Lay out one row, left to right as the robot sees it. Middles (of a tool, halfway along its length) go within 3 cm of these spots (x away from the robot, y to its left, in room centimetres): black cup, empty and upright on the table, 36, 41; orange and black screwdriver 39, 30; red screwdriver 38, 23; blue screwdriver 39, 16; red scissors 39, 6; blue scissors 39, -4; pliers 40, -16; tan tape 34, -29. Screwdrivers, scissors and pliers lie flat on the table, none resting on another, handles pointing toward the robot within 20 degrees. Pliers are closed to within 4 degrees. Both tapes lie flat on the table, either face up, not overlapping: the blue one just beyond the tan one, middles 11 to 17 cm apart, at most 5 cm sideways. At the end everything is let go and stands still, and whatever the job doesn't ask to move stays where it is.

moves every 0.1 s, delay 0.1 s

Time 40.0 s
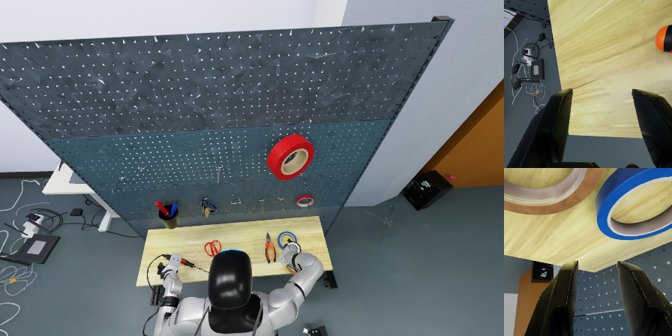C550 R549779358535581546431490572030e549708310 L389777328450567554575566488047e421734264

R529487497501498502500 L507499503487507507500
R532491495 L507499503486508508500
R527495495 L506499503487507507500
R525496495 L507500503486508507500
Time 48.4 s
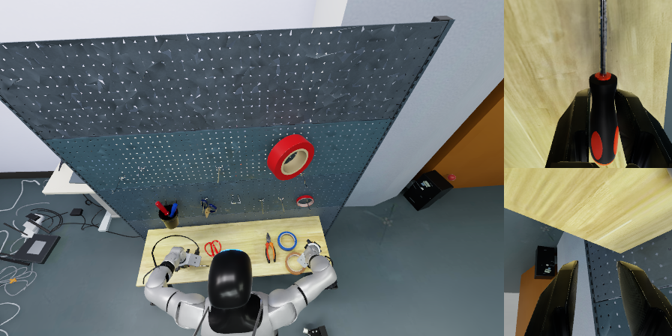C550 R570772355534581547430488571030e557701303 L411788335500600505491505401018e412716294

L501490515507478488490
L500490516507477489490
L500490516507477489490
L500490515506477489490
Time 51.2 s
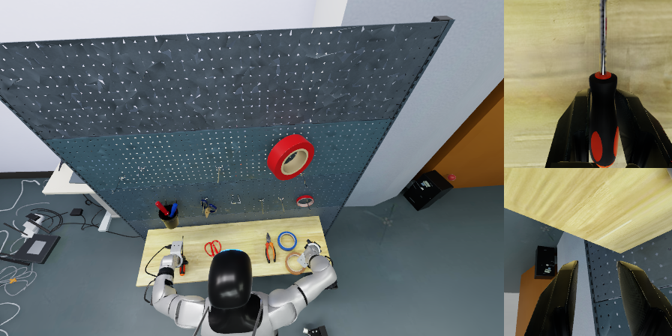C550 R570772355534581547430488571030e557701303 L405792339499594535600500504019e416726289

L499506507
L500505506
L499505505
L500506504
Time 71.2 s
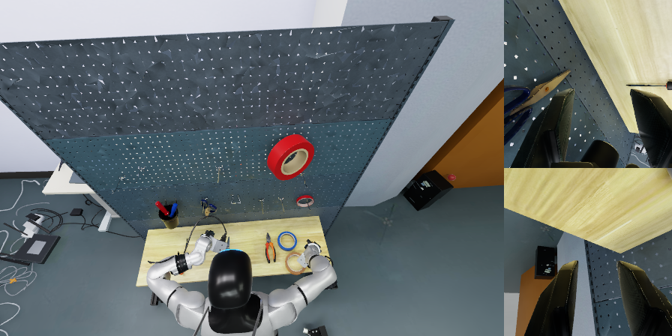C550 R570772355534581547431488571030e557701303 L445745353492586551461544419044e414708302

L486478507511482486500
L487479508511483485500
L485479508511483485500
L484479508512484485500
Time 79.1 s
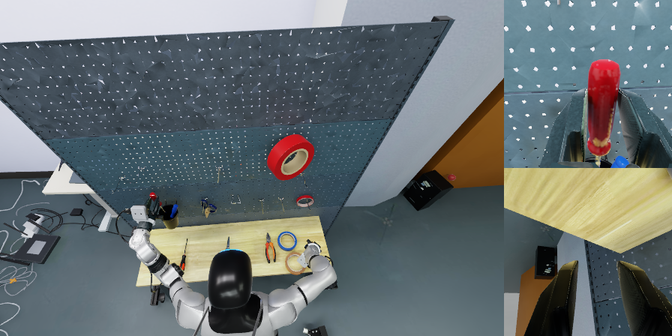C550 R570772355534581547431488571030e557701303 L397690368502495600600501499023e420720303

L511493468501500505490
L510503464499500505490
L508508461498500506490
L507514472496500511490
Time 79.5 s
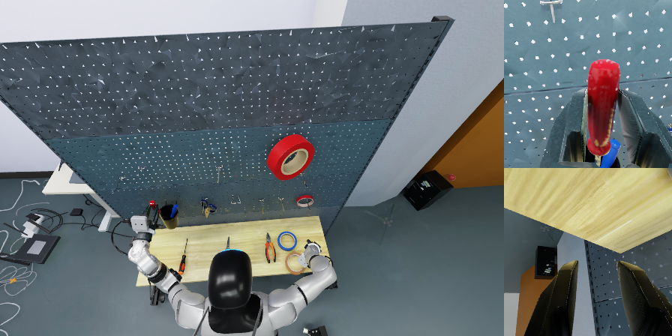C550 R570772355534581547431488571030e557701303 L400688357501495600600509500023e419723298

L506522484494500516490
L505527491492500520490
L504528493492500521490e497513469
L503528494492500522490
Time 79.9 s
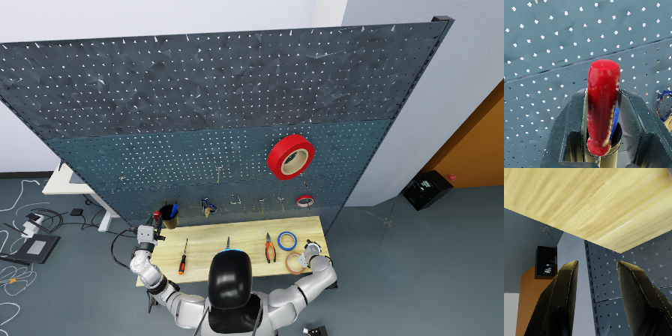C550 R570772355534581547431488571030e557701303 L403696351502504600596527497023e417728289

L504527495493501522490
L505525495493502522490
L502527494493502522490
L501527494492502522490
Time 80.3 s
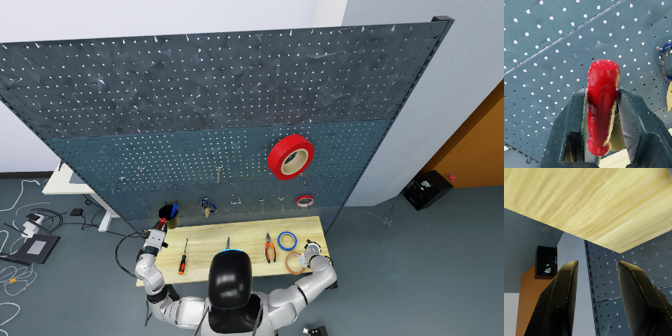C550 R570772355534581547431488571030e557701303 L404706349502515599586550490023e417731279

L502527494492503522490
L501527494492503522490
L501528493492504522490
L500528494492504522490
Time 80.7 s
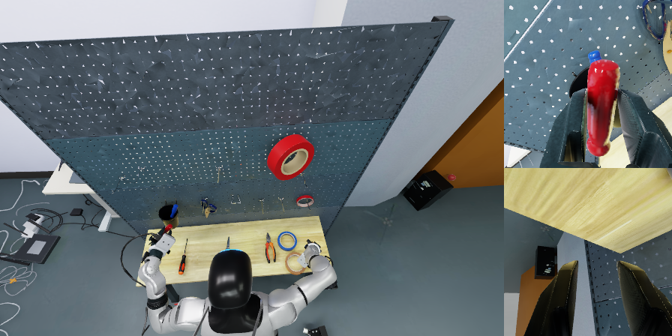C550 R570772355534581547431488571030e557701303 L407715347503526596570569479023e417731271

L498528494491504522490
L498527494491505521490
L498527493491505521490
L498527493491506521490
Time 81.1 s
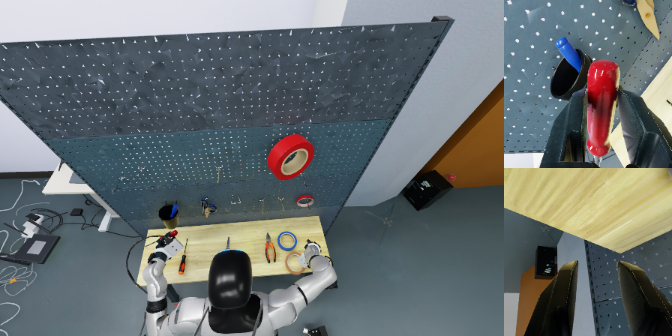C550 R570772355534581547431488571030e557701303 L408725346503538593549580466023e417730265

L498527493491506521490
L498526494491507521490
L497526493491508520490
L497526493491509520490
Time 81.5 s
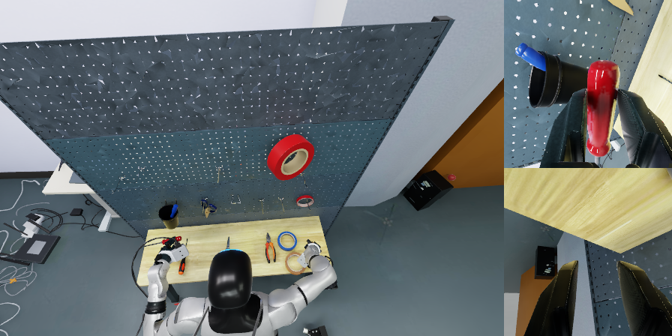C550 R570772355534581547431488571030e557701303 L410733345503548587524585452023e416727261

L497526493490509519490
L497525494490509519490
L497525493490509519490
L496526492490510518490
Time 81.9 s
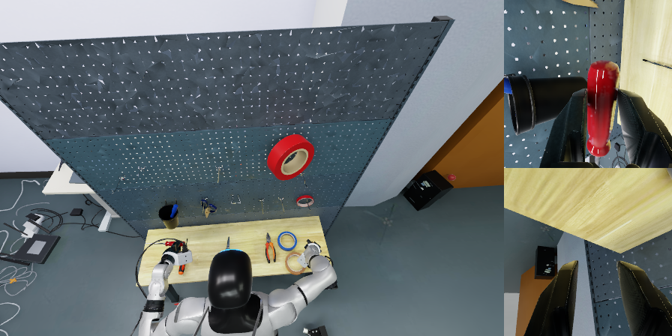C550 R570772355534581547431488571030e557701303 L413742343503559581498581441023e413724261

L496525492490511518490
L496525493490511517490
L496524493490512516490
L496523494490512516490
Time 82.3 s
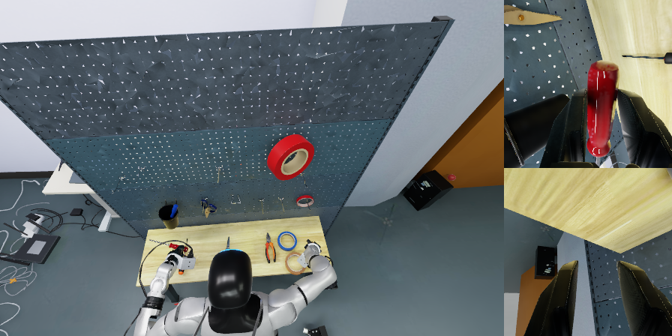C550 R570772355534581547431488571030e557701303 L415751342503569572472570434023e411721262

L497524494489513515490
L497524494489513515490
L496523493489513514490
L497523493489514514490
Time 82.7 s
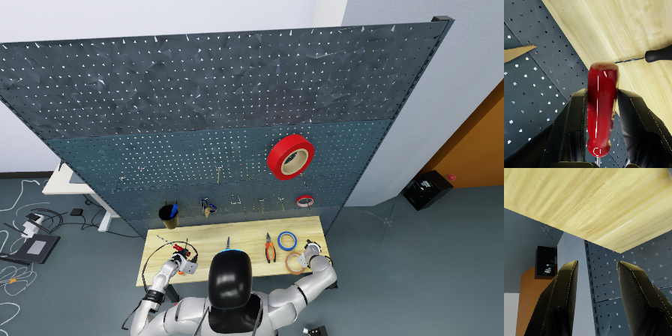C550 R570772355534581547431488571030e557701303 L417759341503578562449554433023e409718267

L497523493489515513490
L497523494489515512490
L496523492489515512490
L496523492488515511490
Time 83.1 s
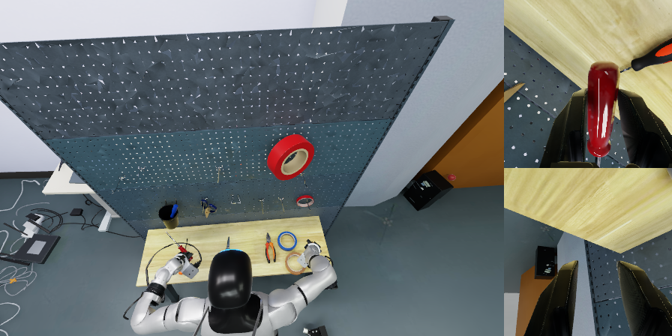C550 R570772355534581547431488571030e557701303 L419766340503586551429538441023e408717273

L496523492488516511490
L497524492487516510490
L496523492488516509490
L497523491487517508490
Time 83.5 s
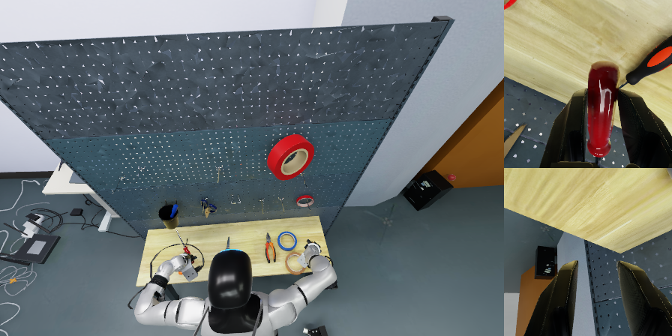C550 R570772355534581547431488571030e557701303 L422774339503592538413521455023e408717280

L497523491487517508490
L497523491487517507490
L497523491487517506490
L496522491487517506490
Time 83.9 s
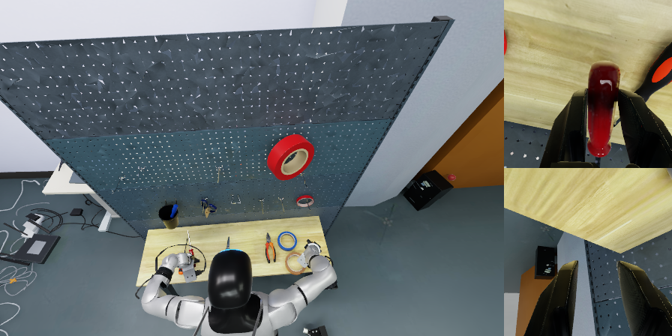C550 R570772355534581547431488571030e557701303 L424782337503597524404509475023e411719287

L496522491487517505490
L496521492490512504490
L493520493493506503490
L494517495496502502490
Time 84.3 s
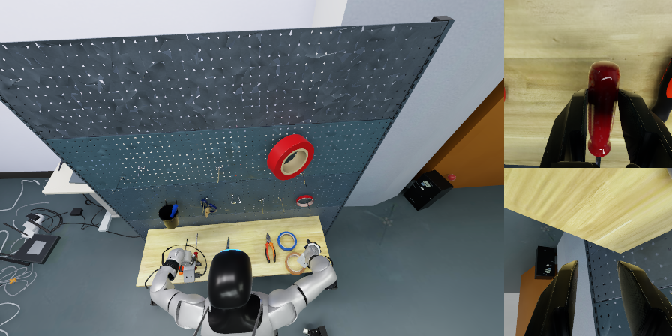C550 R570772355534581547431488571030e557701303 L425789335502599511400503494023e415721295

L495512499498501502490
L495507501
L496506502
L497507502
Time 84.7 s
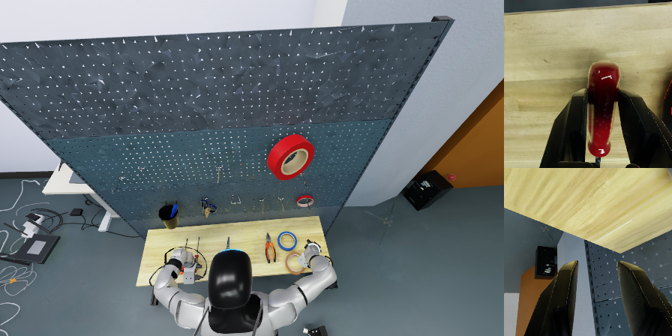C550 R570772355534581547431488571030e557701303 L425793333501600507400501498023e417722297

L498508502
L497508502
L497506503
L497503503
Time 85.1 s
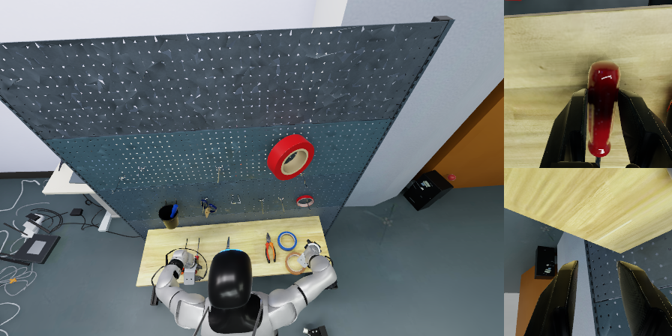C550 R570772355534581547431488571030e557701303 L425796333501600507400501498023e418723297

L497502502e499497502
L498502502e499497501
L499502501
L498502500
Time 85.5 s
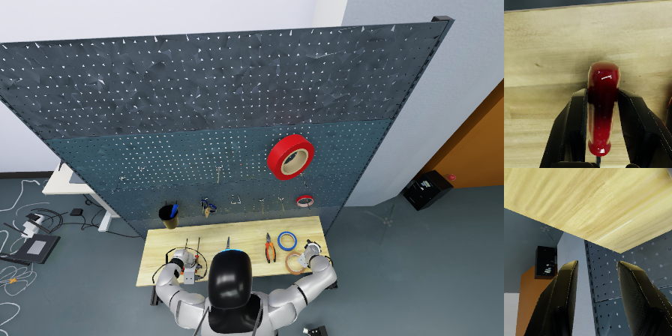C550 R570772355534581547431488571030e557701303 L424796334500600508400500499023e419723298

hold
hold
hold
hold
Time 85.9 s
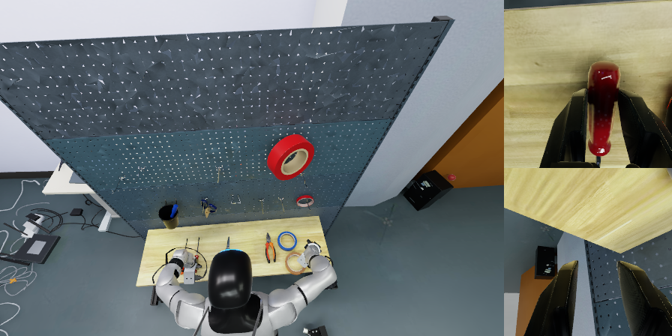C550 R570772355534581547431488571030e557701303 L424796334500600508400501498023e419723298

L500501499501499500515
L500501500501499500515
L500501499500499499512
hold
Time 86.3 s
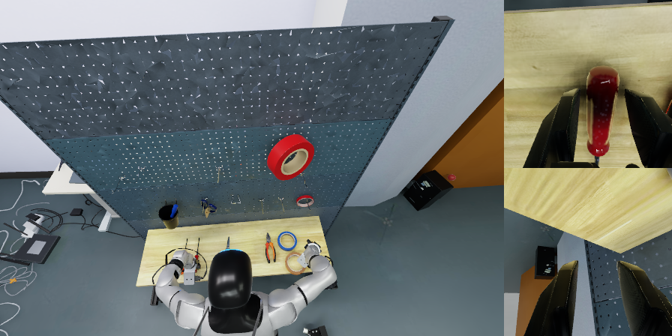C550 R570772355534581547431488571030e557701303 L424797334500600508400500497035e418723298

L500499501
hold
hold
L500488500
L500477498
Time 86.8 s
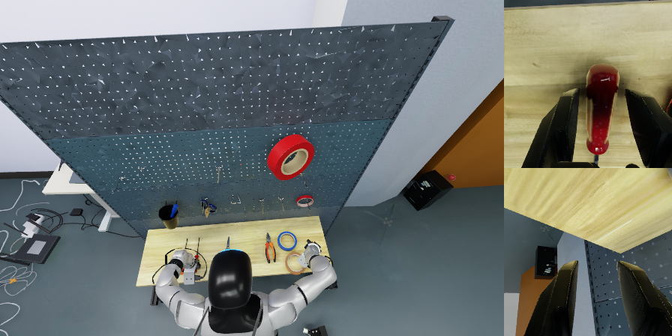C550 R570772355534581547431488571030e557701303 L424796334501600508400501496036e418722298

L501464499501498499500
L506459499501497498500
L512462506503490494500
L512468510505484492500
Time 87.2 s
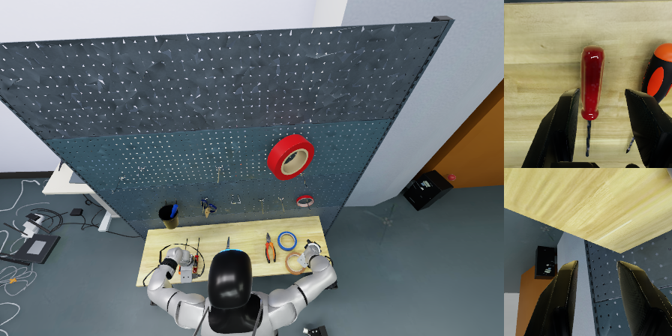C550 R570772355534581547431488571030e557701303 L423785334499600509400500493036e413718295

L514473514506480490500
L511472516507478490500
L511472517507477489500
L510472516507477489500
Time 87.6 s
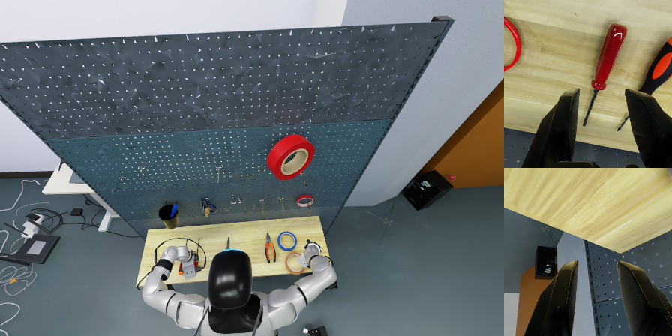C550 R570772355534581547431488571030e557701303 L426775338506599516405510471036e411715292

L509472517507478489500
L507472516506478490500
L507472516506478489500
L506472515505477489500
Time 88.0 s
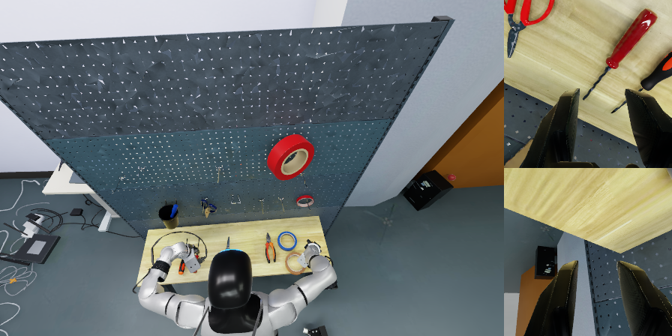C550 R570772355534581547431488571030e557701303 L427767343511596524417522449036e409713289

L504472515505477489500
L504473515505478489500
L502473514505478489500
L501474514505478488500
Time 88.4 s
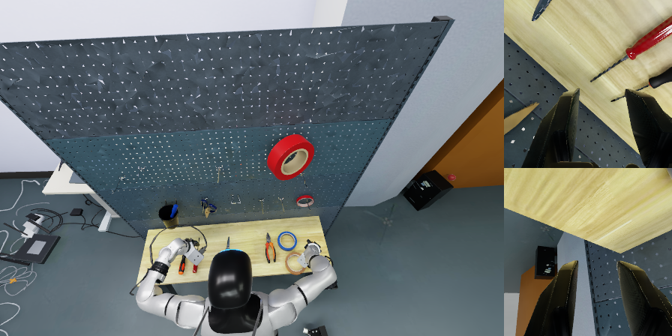C550 R570772355534581547431488571030e557701303 L428758347515593532436534431036e408712288

L499473514506477488500
L498474513505478488500
L497473514505478489500
L496474514505478489500
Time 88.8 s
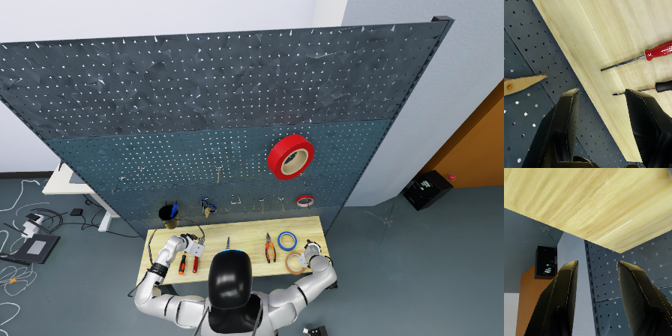C550 R570772355534581547431488571030e557701303 L427751351517589541461545419036e408712286

L495475513505478488500
L495475513506478488500
L494476512505479487500
L492476512505479487500
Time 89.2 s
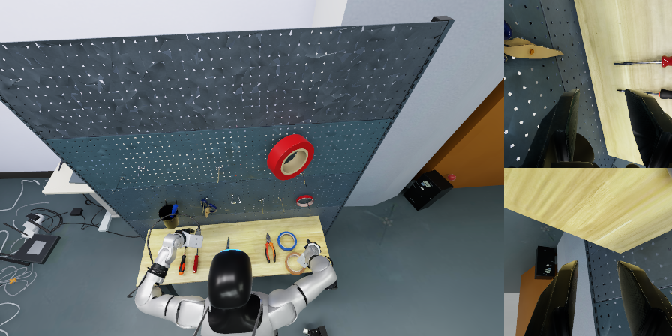C550 R570772355534581547431488571030e557701303 L425744355517585550489552415036e408712287

L490476512506479487500
L489476511506479487500
L488475511507479487500
L487475512507479487500
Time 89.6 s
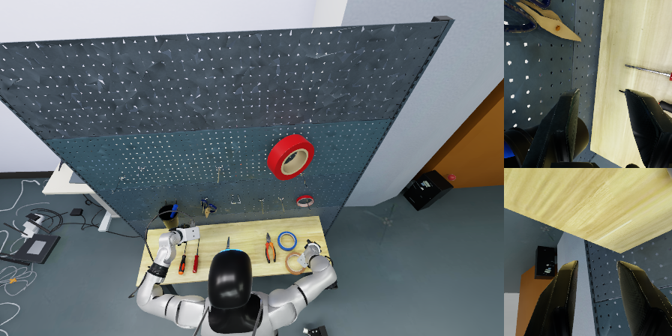C550 R570772355534581547431488571030e557701303 L422738357516581557514555418036e408713287

L485476512508479487500
L484477511508480487500
L483478510508481486500
L482477510508481486500
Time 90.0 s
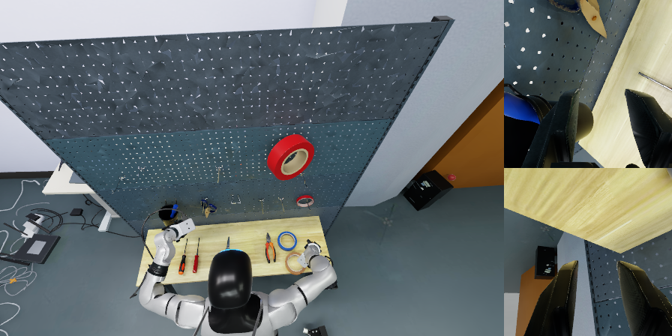C550 R570772355534581547431488571030e557701303 L418731361513573567545556430036e409714289

L480478510508481485500
L479479510509481485500
L478480509509482484500
L478479509509482484500
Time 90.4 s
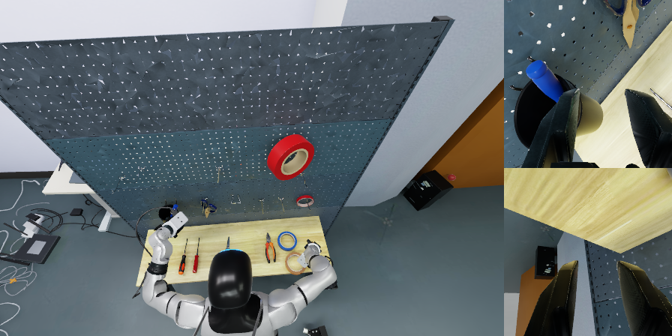C550 R570772355534581547431488571030e557701303 L412726364510565575567551447036e411716291

L477479509509483484500
L478481508509484485500
L481486506507488488500
L485488504506491491500
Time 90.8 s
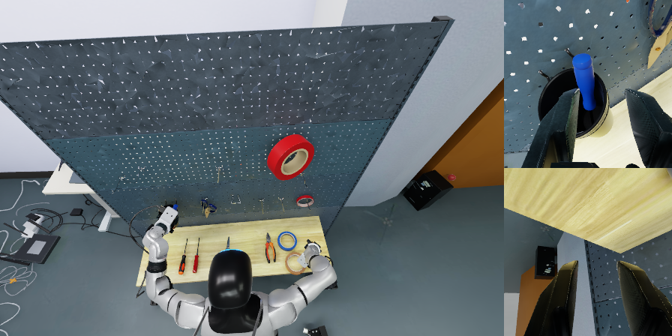C550 R570772355534581547431488571030e557701303 L406720366507556583584541465036e412717294

L491492502504494495500
L495495500502497497500
L497496500
L498496500
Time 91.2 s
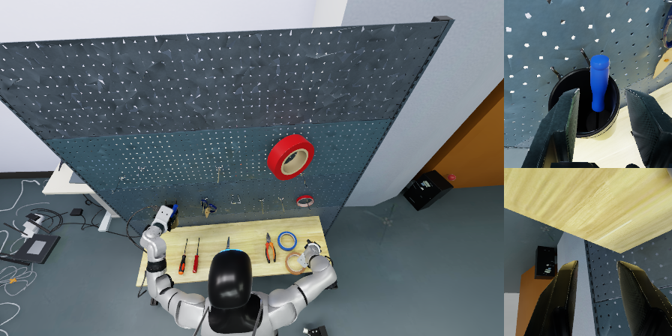C550 R570772355534581547431488571030e557701303 L404719367505553585589536472036e413717295

L499497500
L499497499
L499497499
hold
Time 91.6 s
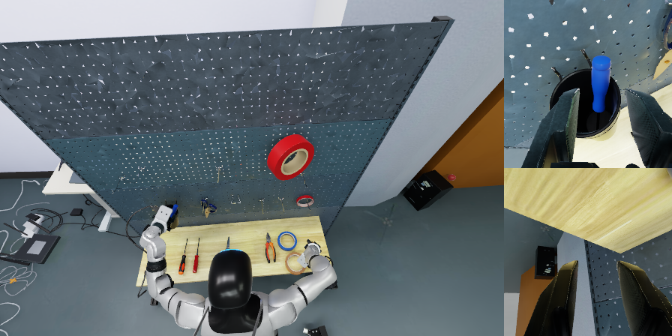C550 R570772355534581547431488571030e557701303 L403719367505552585589536472036e413717295

hold
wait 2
L501507509
L503511517
L502510517
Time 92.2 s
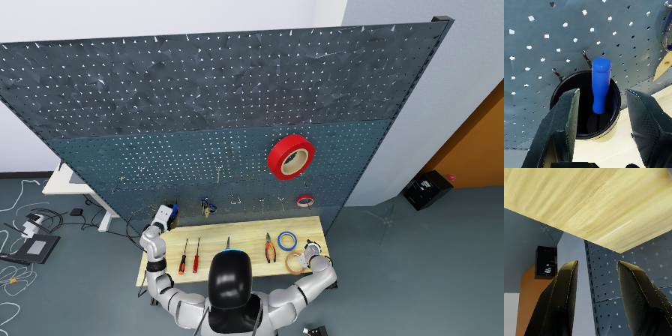C550 R570772355534581547431488571030e557701303 L404719368506552585589536472036e413717296

L500510515
L500509514499500500500
L501509514
L501508512
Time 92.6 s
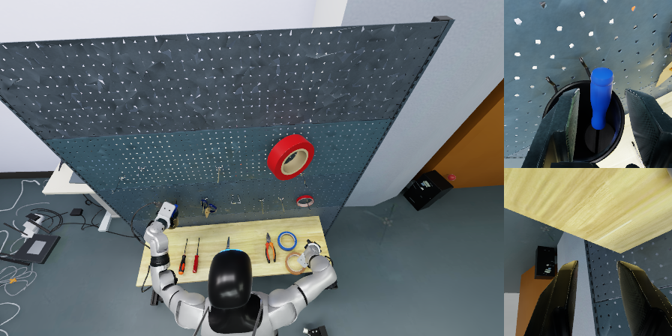C550 R570772355534581547431488571030e557701303 L404722373506552585590535472036e416717299

L501507510
L501505509
L501504508
L502504509
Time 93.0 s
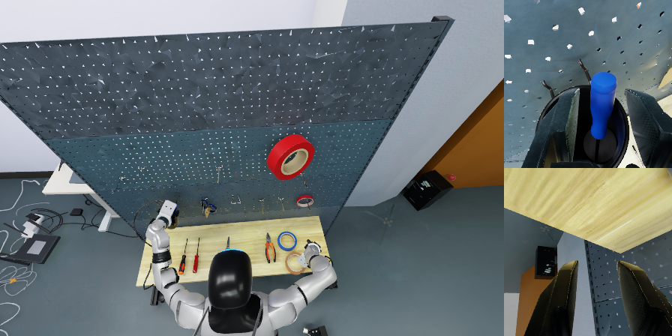C550 R570772355534581547431488571030e557701303 L404725376506553585590534472036e417717301

L502504509
L502502506500500501464
L502500504500500502464
L502499502501500501479
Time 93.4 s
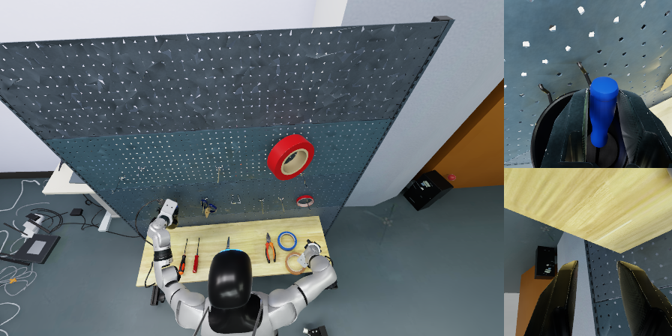C550 R570772355534581547431488571030e557701303 L404726378506553585590534472021e418717302

L502499502501500501481
L502499502501500501481
L502499502501500501481
L501499502
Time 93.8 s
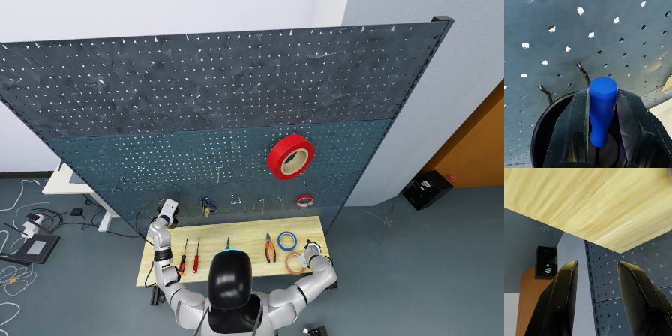C550 R570772355534581547431488571030e557701303 L405726378505553585590535473020e418717302

hold
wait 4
L504489501501501498490
L507478501503501496490
L506465497508502491490
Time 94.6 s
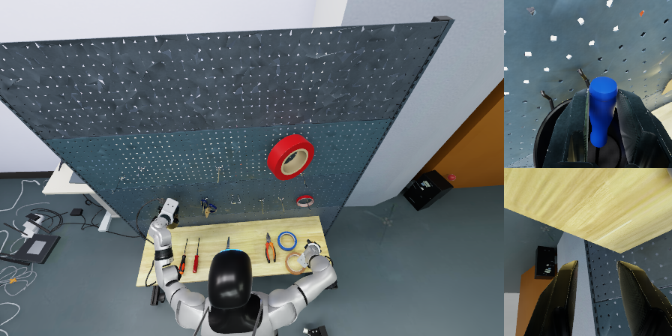C550 R570772355534581547431488571030e557701303 L406723379506551586589535473020e418717303

L503457492512502488490
L499449486515503485490
L496446482516504483490
L490446477517504483490
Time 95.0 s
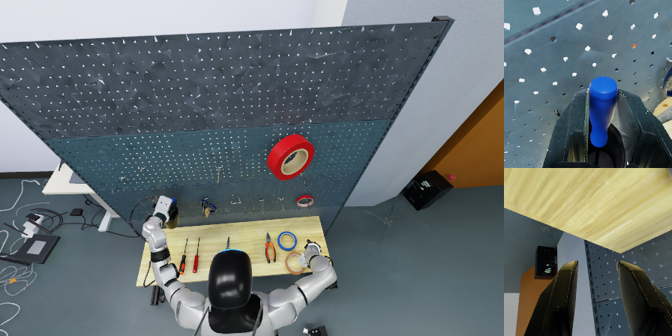C550 R570772355534581547431488571030e557701303 L406710377514538592593527475020e417714303

L488448473517505483490
L485453469516505484490
L484457466515505485490
L492473462509503490490
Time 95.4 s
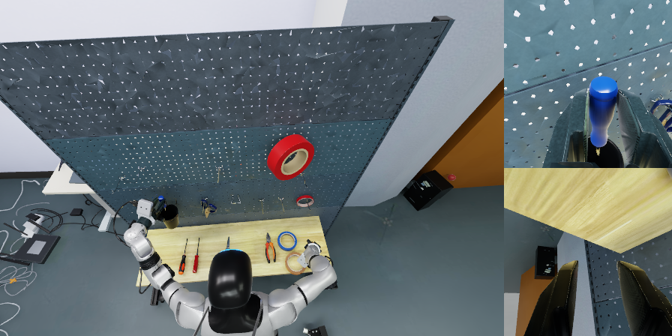C550 R570772355534581547431488571030e557701303 L401692369522515596596514476020e414712300

L501489459504502495490
L508497457
L507496470
L513508479499502507490
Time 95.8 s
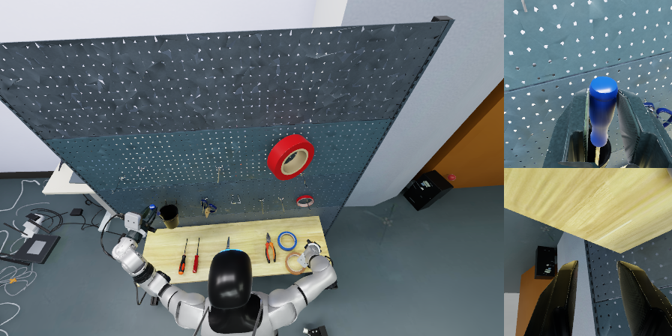C550 R570772355534581547431488571030e557701303 L400687356523507597597510476020e412715295

L519522484496502513490
L516522488495502512490
L516522494495502515490e499511483
L516529500494501518490
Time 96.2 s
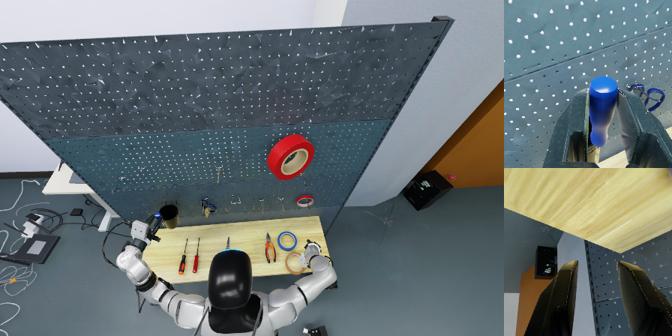C550 R570772355534581547431488571030e557701303 L405692350524513596594521473020e412719290

L522536502493503522490
L524536503493504523490
L520536503493504524490
L519537503492504523490
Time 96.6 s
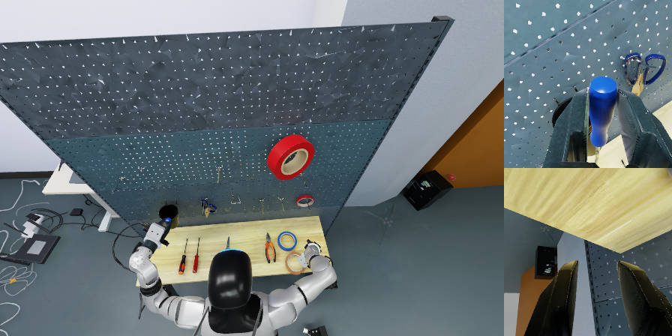C550 R570772355534581547431488571030e557701303 L412703351523527594585541468020e412724284

L518536502492505523490
L518536501492505523490
L517537501493506523490
L516536501493506523490
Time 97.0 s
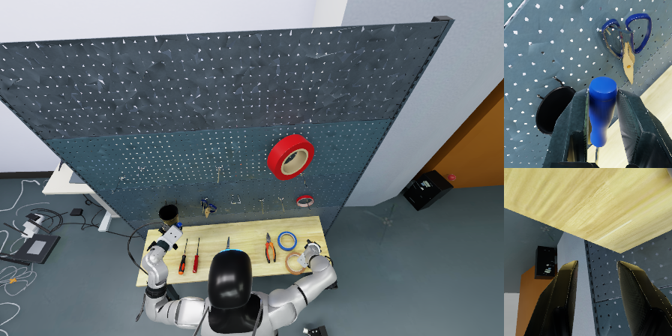C550 R570772355534581547431488571030e557701303 L418714351520539590572557459020e413725280

L514535500493507522490
L513535499492507522490
L512535498492508522490
L511535498492508522490
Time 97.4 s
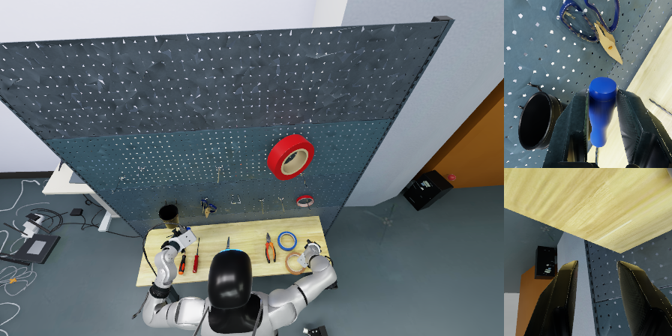C550 R570772355534581547431488571030e557701303 L424726352516553583547570447020e411724277

L511535497492509521490
L510535496492510520490
L508533496492510520490
L506533496492510520490
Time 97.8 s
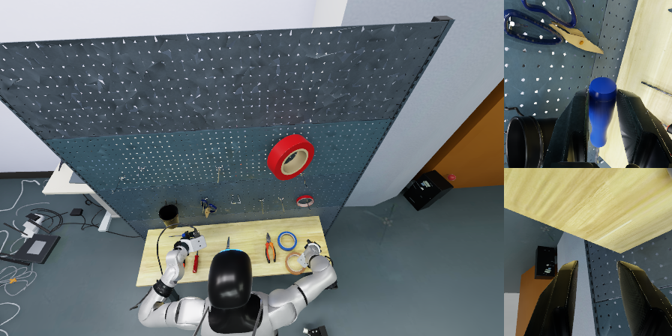C550 R570772355534581547431488571030e557701303 L430736352512563576521574436020e410721277

L505532496492511519490
L504532495492512519490
L503531494492513519490
L502531493492513518490
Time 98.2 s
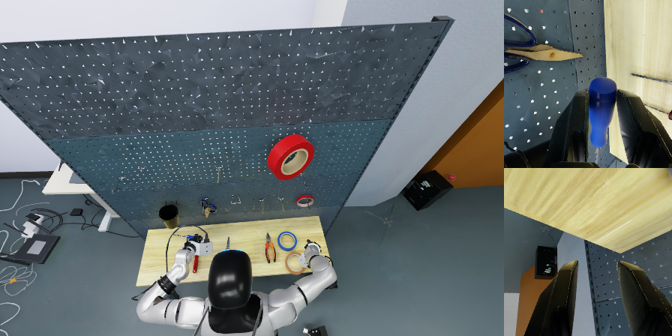C550 R570772355534581547431488571030e557701303 L434746351509572569494569428020e409718281

L502532491491514518490
L500530492491514517490
L499530491491515517490
L499528491491515516490
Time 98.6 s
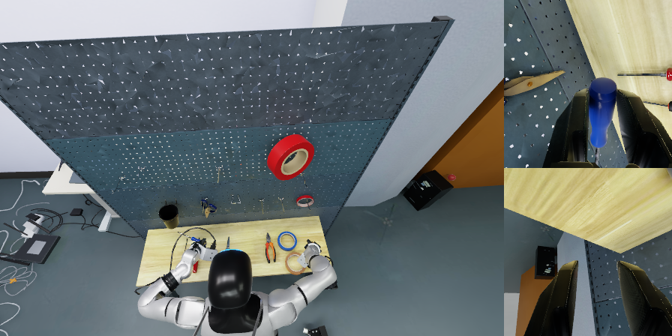C550 R570772355534581547431488571030e557701303 L437755350506579560467559426020e409718284

L498527490492516516490
L498527491492516515490
L498527490491517514490
L498526490491517514490
